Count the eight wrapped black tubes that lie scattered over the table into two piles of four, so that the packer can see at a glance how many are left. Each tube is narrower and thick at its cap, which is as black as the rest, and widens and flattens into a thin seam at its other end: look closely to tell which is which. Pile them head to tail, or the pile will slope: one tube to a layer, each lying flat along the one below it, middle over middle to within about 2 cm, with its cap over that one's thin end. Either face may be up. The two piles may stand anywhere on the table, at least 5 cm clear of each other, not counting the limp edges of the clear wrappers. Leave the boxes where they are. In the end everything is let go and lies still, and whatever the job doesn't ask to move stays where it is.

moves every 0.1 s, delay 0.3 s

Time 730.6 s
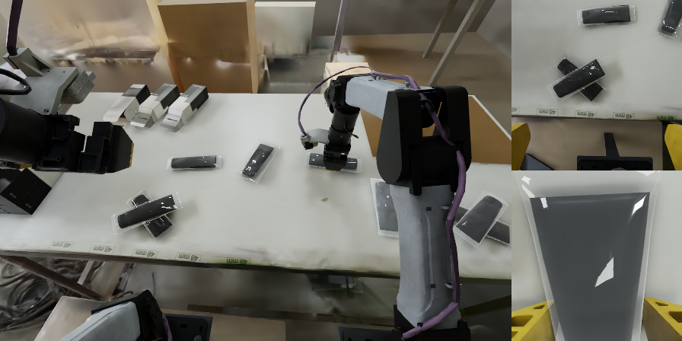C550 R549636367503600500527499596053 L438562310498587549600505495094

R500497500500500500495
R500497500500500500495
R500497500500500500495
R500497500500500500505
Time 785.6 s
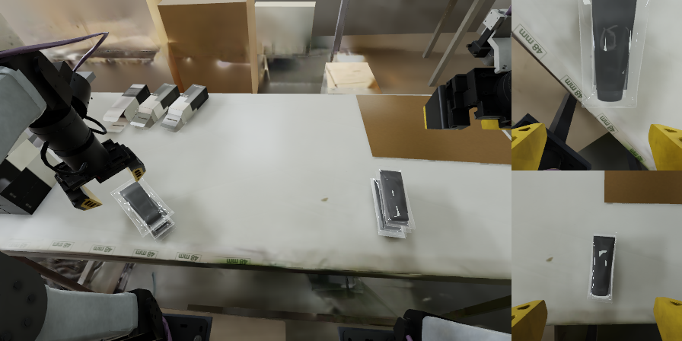C550 R576560323503588547600501491072 L428595318493600503570503571071

hold
hold
hold
hold
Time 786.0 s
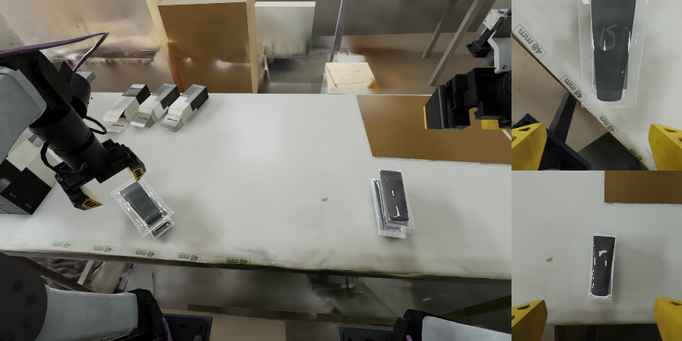C550 R576560323503588547600501491072 L428595318493600503571503571071

hold
hold
hold
hold
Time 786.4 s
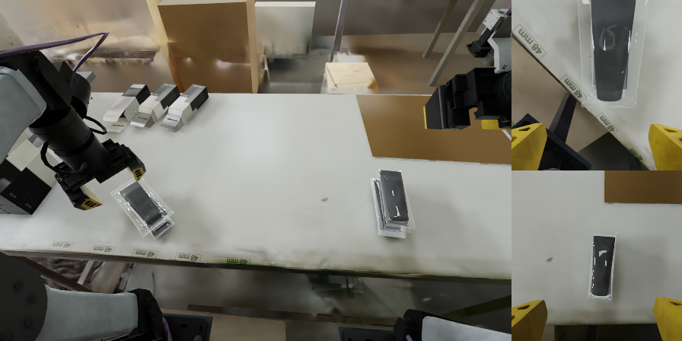C550 R576560323503588547600501491072 L428595318493600503571503571071

done
